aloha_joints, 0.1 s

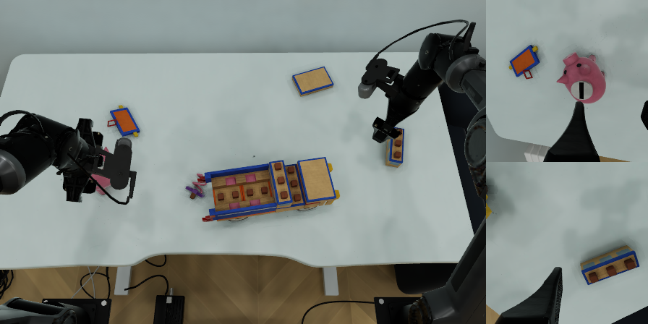R joints -5 122 -88 4 60 -61, 414 -323 135, -1 2 -100, 81 -59 -2, 98. L joints -10 84 -43 14 39 72, 280 286 188, 25 6 -97, -97 8 -24, 58. Camera -3 6 854, 40 -1 -92, 0 -100 1
[-0.181, 1.474, -0.752, 0.251, 0.683, 1.249, 0.59, -0.083, 2.137, -1.537, 0.071, 1.050, -1.067, 0.98]

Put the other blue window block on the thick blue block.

[-0.181, 1.474, -0.752, 0.251, 0.683, 1.249, 0.59, -0.146, 2.161, -1.527, 0.051, 1.019, -1.332, 0.99]
